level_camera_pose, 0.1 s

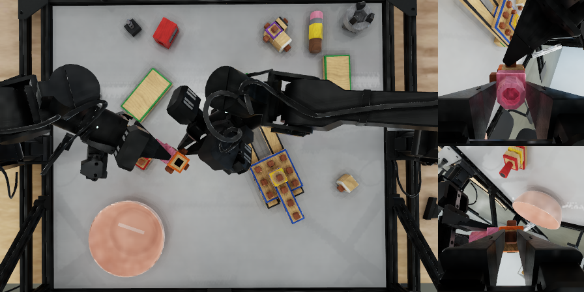R -66 529 2, -75 54 -39, 65 49 -58, 13. L -106 512 -7, 77 50 -40, 43 -86 -26, 30. Camera 716, -1 100 1, 100 1 0
R484632250425554461565549442013 L474628248577550460543414474030

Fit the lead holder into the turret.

R483631251423552463563551442000 L474628248577550460543414474000
